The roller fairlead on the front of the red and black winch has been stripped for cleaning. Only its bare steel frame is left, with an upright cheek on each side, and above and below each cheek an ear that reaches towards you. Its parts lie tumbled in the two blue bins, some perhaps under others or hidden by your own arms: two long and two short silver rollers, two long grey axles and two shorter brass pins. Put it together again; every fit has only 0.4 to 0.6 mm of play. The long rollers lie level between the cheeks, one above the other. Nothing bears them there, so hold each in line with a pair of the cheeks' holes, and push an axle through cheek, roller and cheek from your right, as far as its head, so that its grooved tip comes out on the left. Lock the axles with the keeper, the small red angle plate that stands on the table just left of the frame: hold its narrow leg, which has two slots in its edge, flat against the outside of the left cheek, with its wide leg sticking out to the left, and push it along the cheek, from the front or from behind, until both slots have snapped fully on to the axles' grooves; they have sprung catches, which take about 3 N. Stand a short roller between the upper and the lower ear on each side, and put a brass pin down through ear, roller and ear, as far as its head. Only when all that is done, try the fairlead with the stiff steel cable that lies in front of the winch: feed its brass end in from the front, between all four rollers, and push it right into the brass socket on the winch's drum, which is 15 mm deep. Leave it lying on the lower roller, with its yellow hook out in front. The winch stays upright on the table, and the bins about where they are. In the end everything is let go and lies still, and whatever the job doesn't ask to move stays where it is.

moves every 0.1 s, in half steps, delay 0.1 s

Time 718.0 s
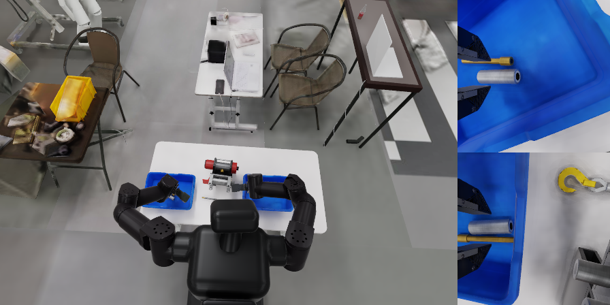C561 R545888399509596527492474596041e583766344 L409887391476596516448501414033e395762330

L501508486
L503508486
L503506488
L502504492
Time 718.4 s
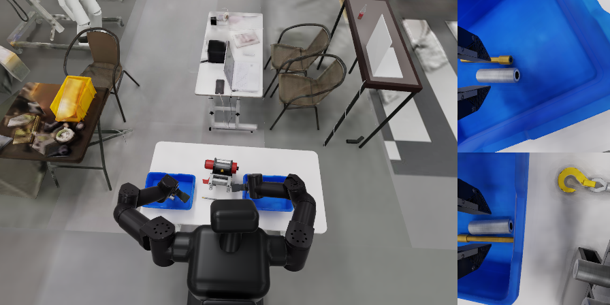C561 R545888399508596527492474596041e583766344 L409888390476596515448501414033e396762330

L500504494
hold
hold
hold
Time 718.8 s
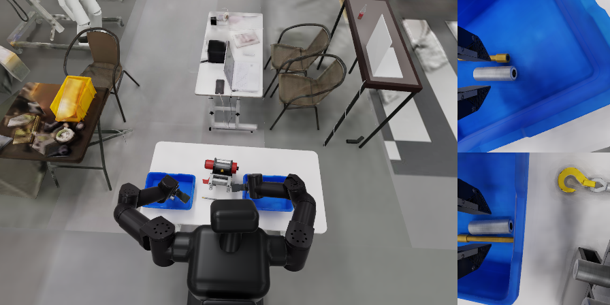C561 R545888399508596527492474596041e583767344 L409888390476596514448500414033e396763330

hold
R500508500500496500500 L498506498
R500514500500494500500 L498512494500496500500
R506518500498494500500 L498516494
R506520496 L500516496
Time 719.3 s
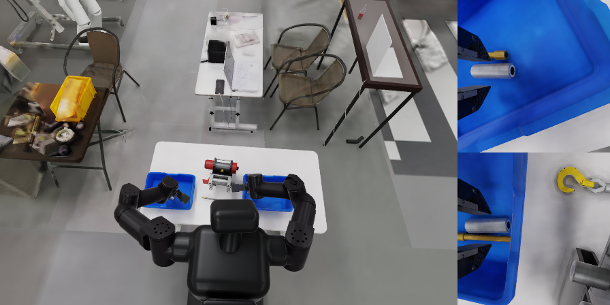C561 R544889400507596527490474596041e582767344 L409890388476596514449499414033e396764330

R506520500 L500516500
R502522500500498498500 L500516502500498500500
R504520500 L500516502
R504520498 L502516504
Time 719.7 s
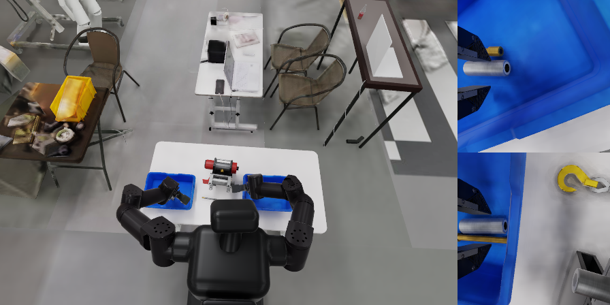C561 R544893401506596527488474596041e580769343 L409894388475596513450499413033e398766330

R504520500 L502518502
R502522500 L502518502
R504522500 L500516502
R504520498 L500516502
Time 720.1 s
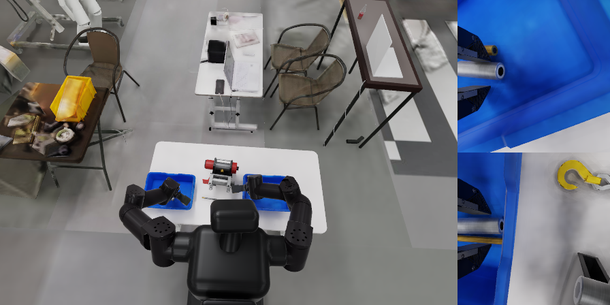C561 R544896402506596527488474596041e578771343 L409897388475596513450499413033e400768331

R504514496500500498460 L500510502502500500467
R504508496500500500460 L502502502502500500467
R504504498500500500469 L500498504500500500476
R506502498500500498477 L502498504500500498477
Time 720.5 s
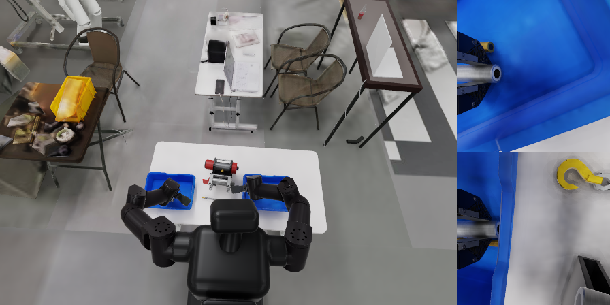C561 R544898401506596527488474596024e576772342 L409899388475596513450499413024e401769331

R504502498500500498477 L500498504500500500477
R504502498500500500477 L500500504502500500477
R504502498
R504502498
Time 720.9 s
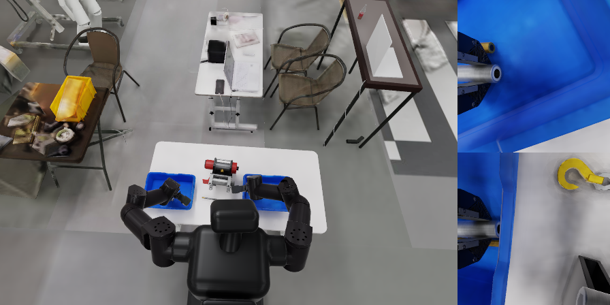C561 R544898401506596527488474596024e577772342 L409899388475596513450499413024e401769331

R504502498
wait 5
R504460490 L500458500
R505416482 L500416500
R492390494508504504490 L508398506506494496490
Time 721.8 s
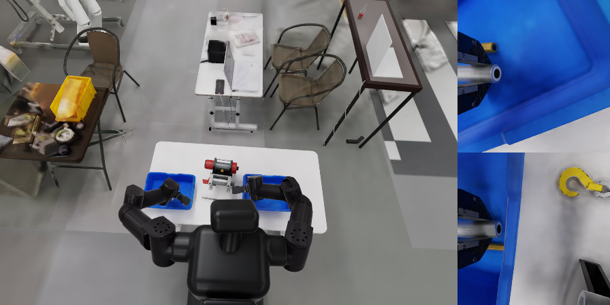C561 R545894399507596526488475596024e580770342 L409894387475596513450499413024e398766329

R484388501514510511490 L520402503510490492490
R465416488525524523490 L542432498521480483490
R453440482535534532490 L558458497529468475490
R446468455530538539490 L569480485531462469490
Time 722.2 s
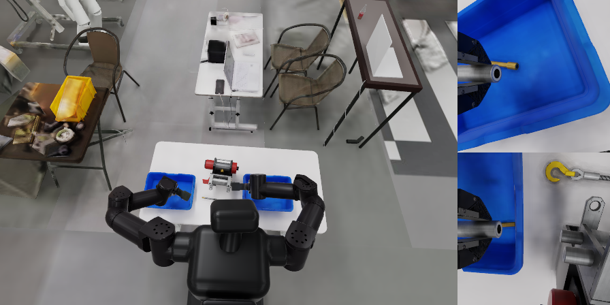C561 R540874399501591541504459591024e593765339 L414877389481596523462514409024e389758323

R446476451528538543490e543588394 L571488485532462465490
R450482452526536547490 L569490481530462463490
R448488450526534549490 L567488483528462461490
R452492450524532551490 L569488483526464459490
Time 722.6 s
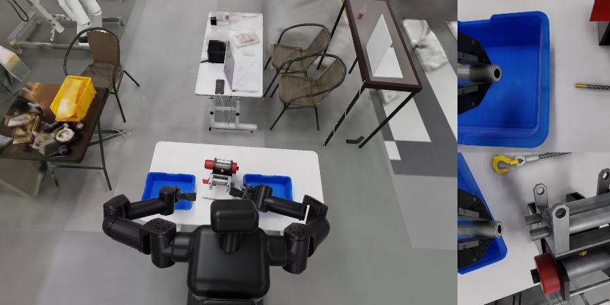C561 R529866394487576563541446573024e601779320 L428874387496590542497542409024e386762315

R450494452522528553490 L567486487524464457490e495530444
R454498454521526555490 L567488485522466455490e495528442
R454502454519524555490 L565490483520466453490
R456510452517520557490 L565492483518470449490
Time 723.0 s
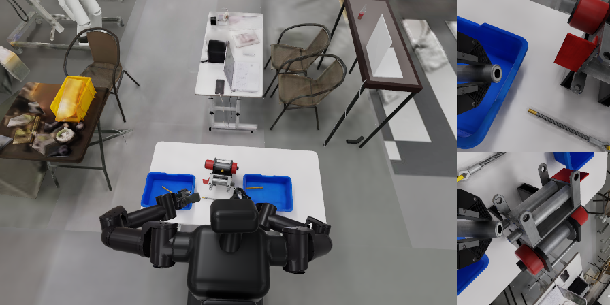C561 R517861387474554580574458552024e603788302 L442870386511579560535553423024e385767305

R452508456517516559490 L563492485516472449490
R456516458515512557490 L557494483512472449490
R454516464515510557490e407552444 L563494483513474445490
R466516490510506543490e411540468 L561494483511478444490
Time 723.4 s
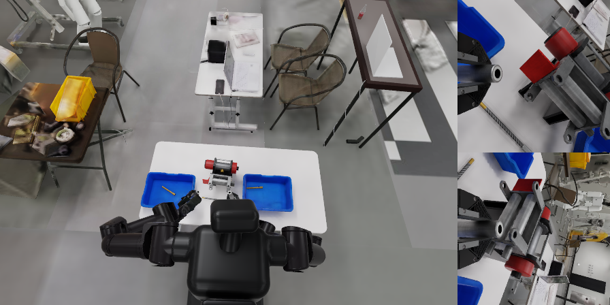C561 R507860380464527589591489540024e594796290 L457866385526563574569542441024e386772297

R481518515505504528490 L561498481509480444490
R496506534503504512490 L561496489509482442490
R502502534 L561498489507486444490
R501496522 L544500508504490460490
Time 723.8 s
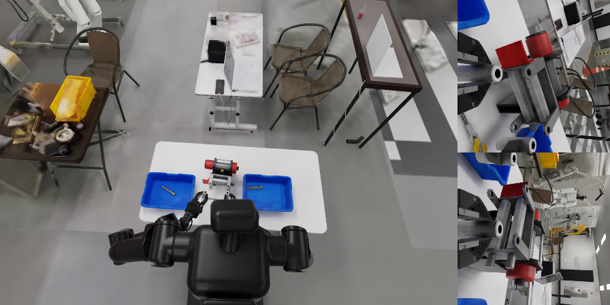C561 R504863382463517591593504537024e581801288 L471863383538543582588512453024e393781290

R501496512 L531502527501494474490e545540488
L516498539501496488490e530524499
L504500534
L501498520
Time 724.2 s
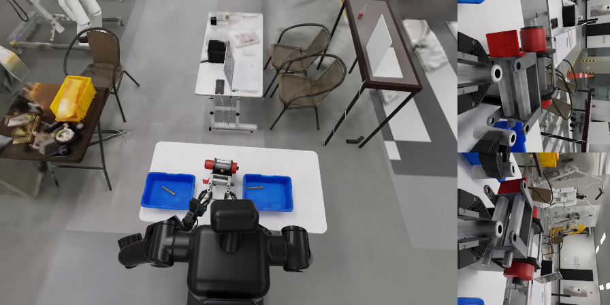C561 R504862384463517591593503537024e581801289 L476863387541536584590497457024e401789288

L502496510
hold
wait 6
R500500502 L502502502
R502498506500500502490 L502502506498500500490
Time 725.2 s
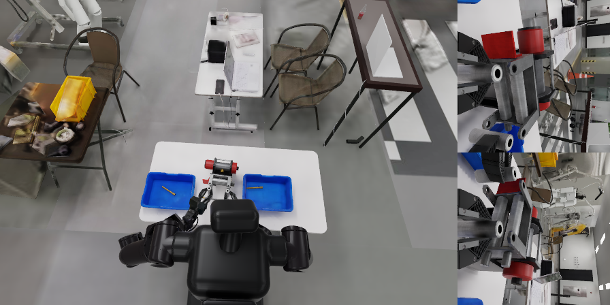C561 R504862385463517591593503537024e581801289 L476863389541535584590497457024e401789289

R502498510498500502490 L502502510496500500490
R503500514496500502490 L503498514496500500490
R502494510 L501492512
R504490506 L500486508
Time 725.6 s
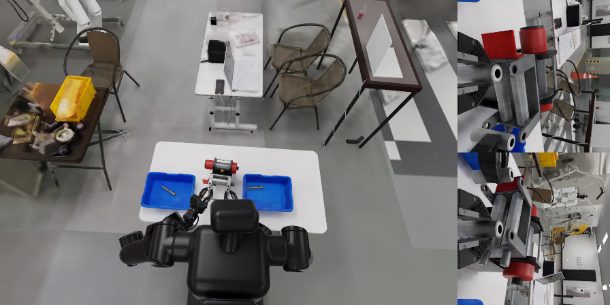C561 R504862387462518591593505537024e581801290 L477864391541538583590496457024e402789290

R502494506504500498490 L500490508506500498490
R504498510510500498490 L499494512510500498490
R503500512512502499490 L501500514512500499490
R503500516512502499490 L501500516512500499490
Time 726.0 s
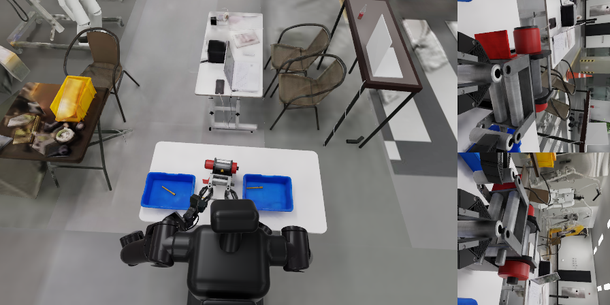C561 R504861388462515591593503538024e580801291 L477862392541534585590497457024e403790290

R503500516510500498490 L499500516510500498490
R503502516506500498490 L499500516506500500490
R501502516 L499502518
R500500510 L499500512
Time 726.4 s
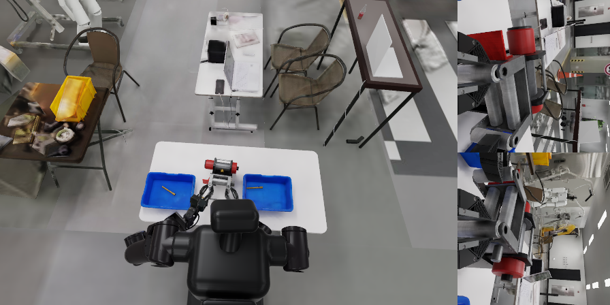C561 R505861391463510592593500537024e575802293 L478862395542529586590499456024e406792291

L498500504
hold
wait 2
R500502500502500500514 L498500502
R500502500502500500511 L498500504
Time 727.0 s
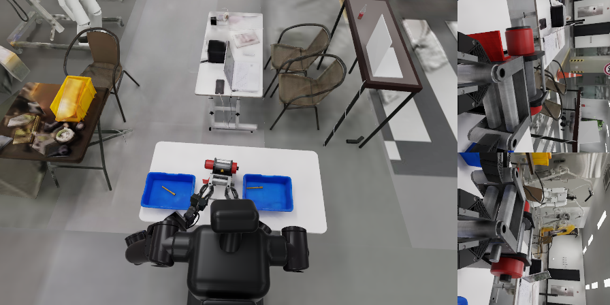C561 R505861392463510592593500537024e574802293 L478862396542528586590499457024e407793292

R498500498500500500509 L500500502500500500514
L500500502500500500511
L500500502500500500509
R502504498
